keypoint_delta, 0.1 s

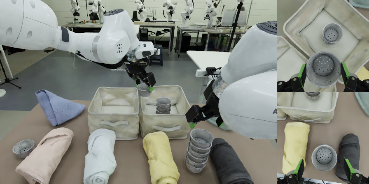R 219 356 441, -6 91 42, 99 0 14, 87. L 36 349 686, 34 90 28, 69 -3 -73, 75. Camera 562, 1 48 88, 100 -2 0

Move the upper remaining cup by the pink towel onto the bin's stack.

R500500500 L520501510472502529526499472
